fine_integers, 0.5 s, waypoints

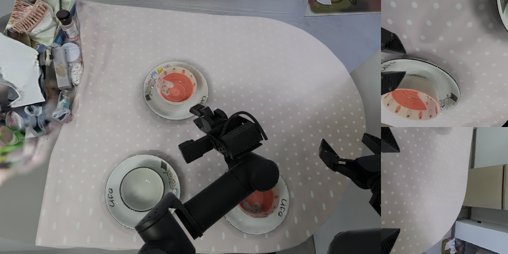R 372 -219 194, 81 12 -58, 16 -99 2, 108. L 468 138 57, 54 34 -77, 65 41 64, 31. Camera 132 217 878, 34 -7 -94, 1 -100 8
37160,-21929,19421,-27312,-2433,-14166,10800,46752,13826,5658,12971,23438,8523,3076

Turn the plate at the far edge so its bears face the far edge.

37160,-21928,19421,-27312,-2433,-14166,10800,46664,14192,4125,13050,23592,8342,3221
